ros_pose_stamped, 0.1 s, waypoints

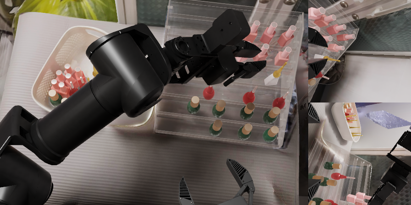R 335 -68 147, 88 42 -23, 43 -90 0, 94. L 546 -165 213, 32 -77 -56, -92 -39 1, 21. Camera 150 18 1026, 33 2 -94, 7 -100 0
right_pose: {position: {x: 0.3345, y: -0.0684, z: 0.1471}, orientation: {x: -0.764, y: -0.171, z: -0.606, w: 0.138}}
right_gripper: {position: 0.0943}
left_pose: {position: {x: 0.5456, y: -0.1648, z: 0.2133}, orientation: {x: 0.737, y: -0.485, z: 0.391, w: 0.264}}
left_gripper: {position: 0.0212}

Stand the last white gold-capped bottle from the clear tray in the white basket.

right_pose: {position: {x: 0.3349, y: -0.0679, z: 0.1479}, orientation: {x: -0.765, y: -0.172, z: -0.606, w: 0.138}}
right_gripper: {position: 0.0942}
left_pose: {position: {x: 0.5445, y: -0.2108, z: 0.2149}, orientation: {x: 0.722, y: -0.504, z: 0.388, w: 0.274}}
left_gripper: {position: 0.0216}
